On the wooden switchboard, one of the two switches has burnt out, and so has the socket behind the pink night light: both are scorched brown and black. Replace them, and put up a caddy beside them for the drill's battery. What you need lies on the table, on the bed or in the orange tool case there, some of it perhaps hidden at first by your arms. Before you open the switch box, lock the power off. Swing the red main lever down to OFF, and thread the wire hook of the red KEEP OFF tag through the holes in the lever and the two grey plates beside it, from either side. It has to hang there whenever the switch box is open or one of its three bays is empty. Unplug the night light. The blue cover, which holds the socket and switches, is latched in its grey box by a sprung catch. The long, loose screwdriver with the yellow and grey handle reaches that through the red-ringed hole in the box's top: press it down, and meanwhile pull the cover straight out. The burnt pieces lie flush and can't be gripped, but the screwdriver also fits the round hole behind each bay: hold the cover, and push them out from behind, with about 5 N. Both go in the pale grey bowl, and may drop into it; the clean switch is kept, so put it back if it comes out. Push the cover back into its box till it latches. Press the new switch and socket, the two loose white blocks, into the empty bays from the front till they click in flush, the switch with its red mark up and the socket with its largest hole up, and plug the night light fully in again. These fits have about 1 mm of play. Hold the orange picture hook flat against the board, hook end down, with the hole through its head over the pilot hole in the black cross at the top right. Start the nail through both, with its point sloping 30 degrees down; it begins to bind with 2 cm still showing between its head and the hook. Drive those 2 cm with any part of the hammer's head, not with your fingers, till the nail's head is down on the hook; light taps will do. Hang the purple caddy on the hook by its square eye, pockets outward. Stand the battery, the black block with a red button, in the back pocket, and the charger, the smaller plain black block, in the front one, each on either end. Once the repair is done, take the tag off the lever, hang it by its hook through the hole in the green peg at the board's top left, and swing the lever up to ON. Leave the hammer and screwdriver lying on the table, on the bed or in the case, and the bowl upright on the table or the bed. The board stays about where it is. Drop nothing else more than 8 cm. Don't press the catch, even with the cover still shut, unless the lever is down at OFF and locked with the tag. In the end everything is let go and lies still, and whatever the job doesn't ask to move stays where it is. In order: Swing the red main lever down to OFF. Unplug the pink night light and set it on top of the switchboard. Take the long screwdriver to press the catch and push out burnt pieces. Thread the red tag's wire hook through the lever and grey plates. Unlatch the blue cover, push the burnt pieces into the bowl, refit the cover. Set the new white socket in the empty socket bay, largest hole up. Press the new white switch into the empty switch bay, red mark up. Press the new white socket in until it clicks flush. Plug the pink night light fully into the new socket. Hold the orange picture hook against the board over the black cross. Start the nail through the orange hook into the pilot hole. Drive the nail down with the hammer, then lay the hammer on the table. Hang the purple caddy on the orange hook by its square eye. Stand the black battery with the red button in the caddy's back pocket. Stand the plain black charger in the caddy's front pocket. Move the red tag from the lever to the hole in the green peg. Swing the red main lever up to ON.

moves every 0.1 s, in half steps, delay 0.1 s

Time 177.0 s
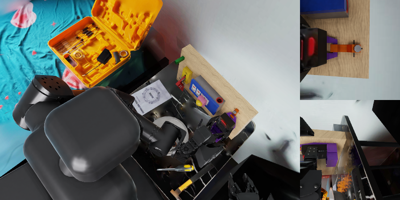C563 R579738297499542591400501499042e549658190 L577738348581506559559499419059e457716355

hold
L497504502
L498504501
L498502501
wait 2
L499514503498500504490
L500522504496500505490
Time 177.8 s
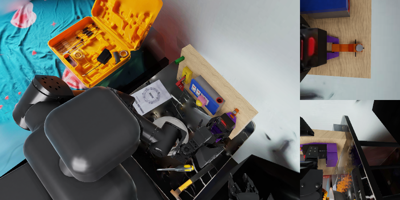C563 R579738297499542591400501499042e549658190 L577739348580507559559499419059e457717354

L502524503
L501514502
L502510499499500503490
L503512501498500504490
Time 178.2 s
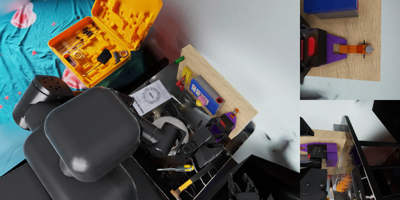C563 R579738297499542591400501499042e549658190 L577743349580510559560499420059e457717353

L503516501
L501516502498500504490
L501514502
L500508500
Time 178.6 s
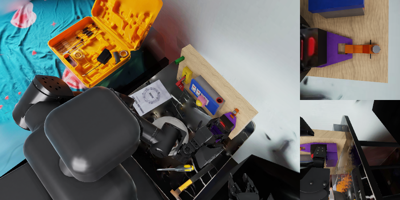C563 R579738297499542591400501499042e549658190 L577746349580513559560500420059e457717352

hold
hold
hold
L500500500500500500518
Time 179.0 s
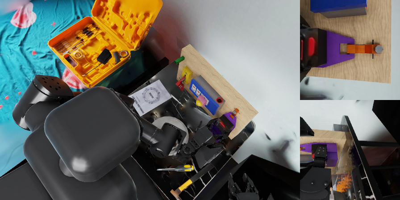C563 R579738297499542591400501499042e549658190 L577746349580513559560500420059e458717352

L500500500500500500518
L500500500500500500516
L500500500500500500505
L483494487
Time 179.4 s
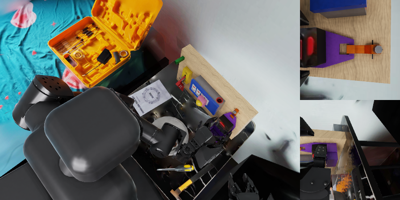C563 R579738297499542591400501499042e549658190 L577746349580513559560500420075e457717352

L465490474
L448484476496502505500
L437478485493504507500
L445474491493504504500
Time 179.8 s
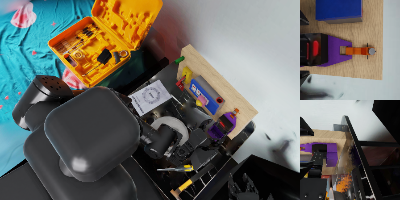C563 R579738297499542591400501499042e549658190 L570743346579515559560499420075e452718356

L451488511488504507500
L448504534483504510500
L445506552481502511500e429498546
L466502528488502507500e450502521
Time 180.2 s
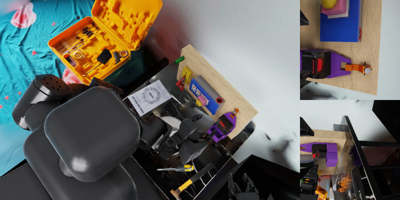C563 R579738297499542591400501499042e549658190 L559741350580525555558495419075e443717366

L464502529488502507500
L453508538483504510500
L445506555482504513500
L467500530488504507500
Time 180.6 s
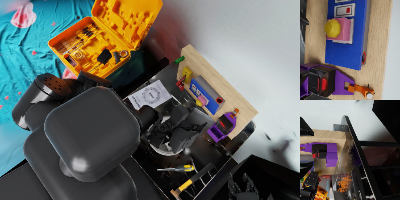C563 R579738297499542591400501499042e549658190 L550742358579536550557489418075e432715373

L465500531488502507500e456488520
L452506536483504510500e443480526
L444506553482502513500
L465502531489502509500
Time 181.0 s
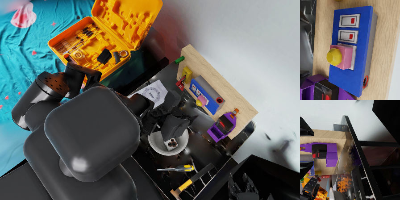C563 R579738297499542591400501499042e549658190 L542743365577547543556484419075e421711379

L467500530490502506500
L453506538485504509500
L443506556484502512500
L466502533489502509500
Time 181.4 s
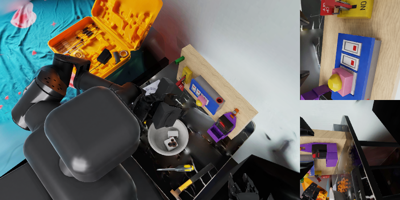C563 R579738297499542591400501499042e549658190 L533744373575556537555479419075e412704385

L466502533491502508500
L453504538486502511500
L443504556485500514500
L468500531490502506500e466474506
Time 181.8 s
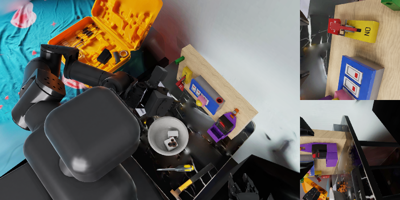C563 R579738297499542591400501499042e549658190 L525745381571564530556475421075e404696389

L465502535491500508500e468476505
L451508539487500513500
L443504556488498515500
L465502535491500508500
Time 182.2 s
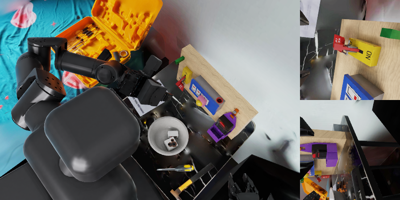C563 R579738297499542591400501499042e549658190 L516745388566571523557471423075e397689391

L465504538492500510500
L451508542489498513500
L442504559489496513500
L464502536492498510500
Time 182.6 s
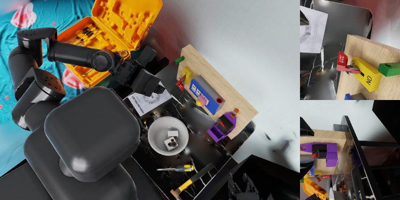C563 R579738297499542591400501499042e549658190 L508746396561578517560470426075e392681393

L463504539495496510500
L452506541489498513500
L441504557489496516500
L466500540495496510500
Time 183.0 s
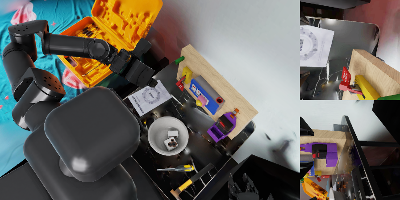C563 R579738297499542591400501499042e549658190 L499747403554584512563470429075e389675393

L465502538496496509500
L451506539491496512500
L441504557492494517500
L463502539495496510500
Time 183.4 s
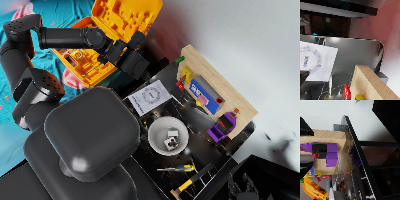C563 R579738297499542591400501499042e549658190 L490748411546588509567472432075e388672394

L465502538495494510500
L450504540492494514500
L442504554494492518500
L464502536497494511500
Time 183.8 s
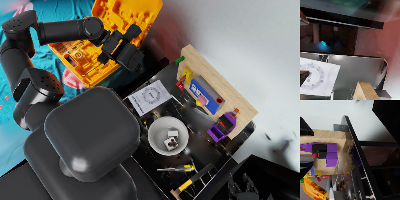C563 R579738297499542591400501499042e549658190 L481748419538592506572475435075e388671394

L465502535496494509500
L453504538492494514500
L442504554494492518500e518514506
L465502535496494512500
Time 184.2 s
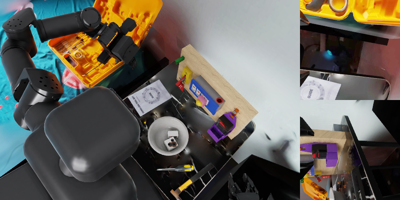C563 R579738297499542591400501499042e549658190 L473749428528596505577480439075e390671395

L466502533495494510500
L454504540494494513500
L442504552494490518500
L463504532496494512500
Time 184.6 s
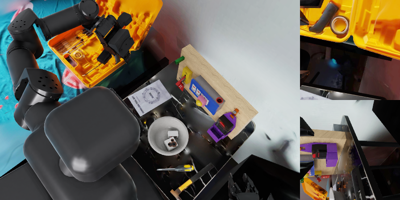C563 R579738297499542591400501499042e549658190 L464749436519598503581486443075e394673396

L465502531495494510500
L452504541494494513500
L446504550495492515500
L464502534495494510500
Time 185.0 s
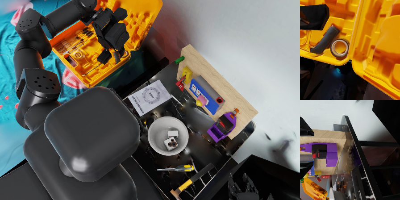C563 R579738297499542591400501499042e549658190 L455750443510600500584492446075e400674398

L472500527496494509500
L471502525496496509500
L473502521495496508500e528478511
L480500517497496507500e522476510
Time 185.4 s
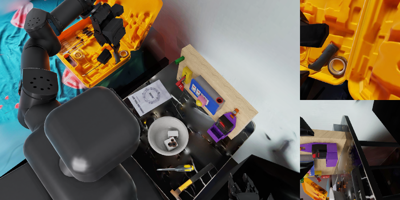C563 R579738297499542591400501499042e549658190 L449751449503600497586496449075e408673400

L475500517500498507500
L481502511499498505500
L486500508
L488500507498498504500
